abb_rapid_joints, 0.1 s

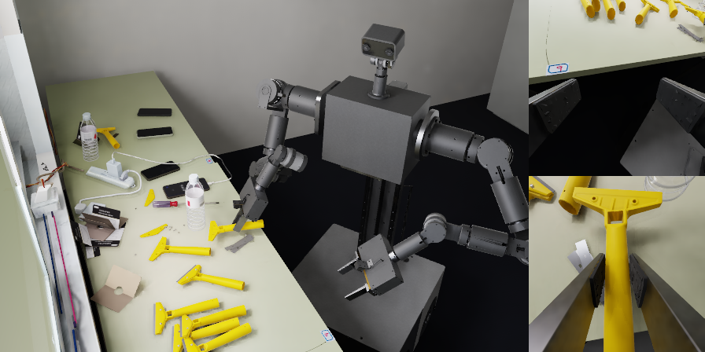R joints 117 -94 37 111 -15 -129 -89, 422 -317 46, 41 -30 -86, -73 -67 -12, 24. L joints -121 -52 166 -122 -19 47 -38, 494 133 77, 40 -63 -66, -76 -63 14, 86. Torso joints 489. Base. Camera 1604 560 1258, -69 -45 -56, -54 84 0
T_ROB_R: MoveAbsJ [117.5,-94.2,36.8,110.7,-14.9,-128.5,-89.3], vmax, fine, tool0;
T_ROB_R: g_MoveTo 24.2;
T_ROB_L: MoveAbsJ [-121.1,-52.4,165.9,-121.9,-18.7,47.2,-38.3], vmax, fine, tool0;
T_ROB_L: g_MoveTo 86.0;
Set_torso [488.8];
Set_base [0.0,0.0,0.0];

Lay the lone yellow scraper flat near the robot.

T_ROB_R: MoveAbsJ [116.3,-95.0,37.4,110.7,-17.4,-128.5,-91.0], vmax, fine, tool0;
T_ROB_R: g_MoveTo 13.1;
T_ROB_L: g_MoveTo 85.3;
Set_base [-0.1,0.0,0.0];
